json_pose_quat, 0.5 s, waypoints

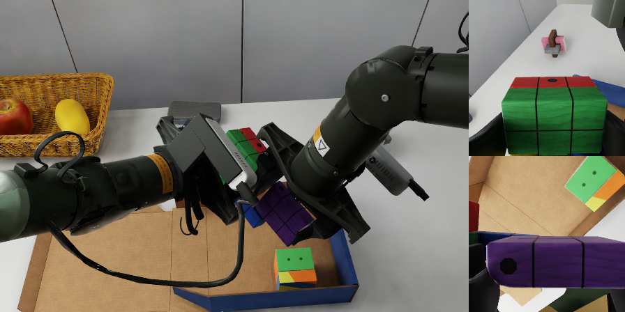R 217 -38 205, 8 33 -94, -77 -58 -26, 71. L 296 18 216, 57 -69 -44, -82 -53 -22, 71. Camera -85 41 652, 66 -3 -75, -5 -100 0
{"right": {"position": [0.217, -0.038, 0.205], "rotation": [0.165, -0.887, 0.429, 0.038], "gripper": 0.071}, "left": {"position": [0.296, 0.018, 0.216], "rotation": [0.164, 0.718, -0.454, 0.501], "gripper": 0.071}}

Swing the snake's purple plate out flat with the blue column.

{"right": {"position": [0.215, -0.034, 0.197], "rotation": [0.153, -0.854, 0.494, 0.058], "gripper": 0.062}, "left": {"position": [0.296, 0.018, 0.207], "rotation": [0.145, 0.717, -0.473, 0.492], "gripper": 0.055}}
